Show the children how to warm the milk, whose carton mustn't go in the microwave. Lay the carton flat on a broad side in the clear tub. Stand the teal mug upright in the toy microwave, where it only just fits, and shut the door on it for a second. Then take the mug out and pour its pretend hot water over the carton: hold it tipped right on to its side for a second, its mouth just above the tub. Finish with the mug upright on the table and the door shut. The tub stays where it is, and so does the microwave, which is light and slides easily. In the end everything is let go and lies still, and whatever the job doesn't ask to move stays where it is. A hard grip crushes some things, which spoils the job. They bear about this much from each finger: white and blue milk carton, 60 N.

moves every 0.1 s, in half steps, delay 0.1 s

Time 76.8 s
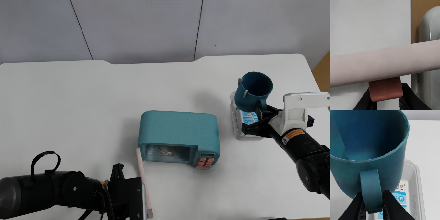C561 R564634326489554584599501512014 L486658269550587500511494401019

R500494504
R500494504
R500496504
hold
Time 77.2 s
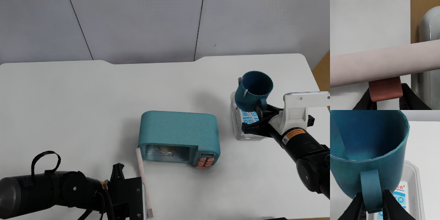C561 R564634326489553584599501512014 L486658269550587500511494401019

hold
hold
R498504500500506508490
R496508502499510518490
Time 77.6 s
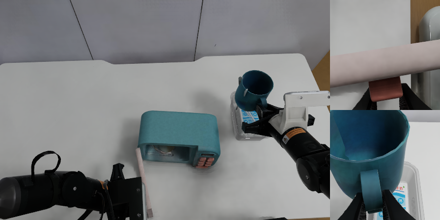C561 R564634327490553584599501511014 L486658269550587500511494401019

R494512502498514530490
R492518500498518540490
R490524497498520544490
R490528495498520546490
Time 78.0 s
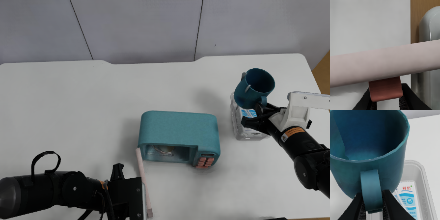C561 R564635328489551585598518502014 L486658269550587500511494401019

R490526495498520546490
R490522495498520548490
R490522497498522548490
R490522497498522546490
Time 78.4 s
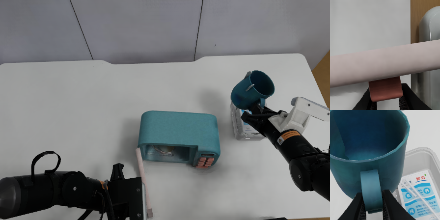C561 R562638329486548587589545489014 L486658269550587500511494401019

R490520495496522546490
R490520495496522546490
R490520495496522548490
R490518495498520546490
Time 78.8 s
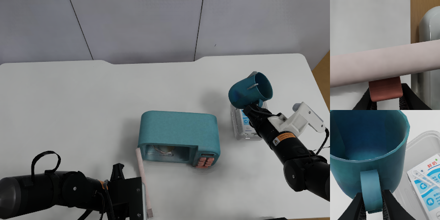C561 R561640330486545588573565478014 L486658269550587500511494401019

R490516497498520546490
R490516497498520546490
R490516497496522548490
R490516495496522548490
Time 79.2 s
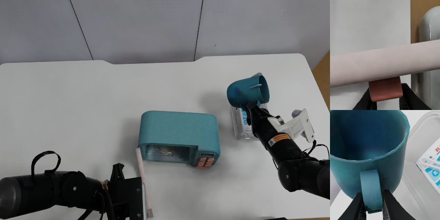C561 R559642331486542590550581470014 L486658269550587500511494401019

R492514496496522546490
R494512496496522546490
R494512496496522546490
R494512496496522546490
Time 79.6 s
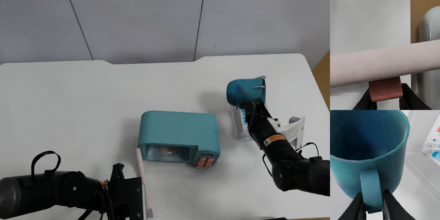C561 R558643332487539591524591465014 L486658269550587500511494401019

R494512498498520546490
R494510498498520546490
R494508498498520546490
R494508498496520546490
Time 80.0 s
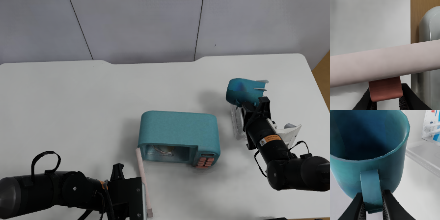C561 R557644333489536593495593463014 L486658269550587500511494401019

R498508500496522546490
R498506502496522546490
R496502504498520542490
R496500504500518536490
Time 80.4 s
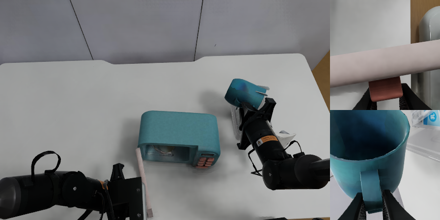C561 R557645333492536593471588463014 L486658269550587500511494401019

R498500502499510524490
R498500500499504512490
R496500498
R496502496
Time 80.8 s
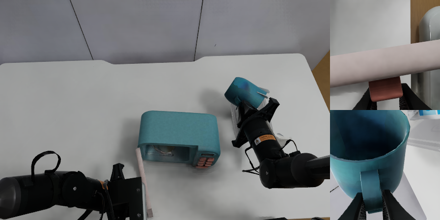C561 R557645334494535593458584466014 L486658269550587500511494401019

R496502496
R496502496
R496502498
R498502498
R498502498
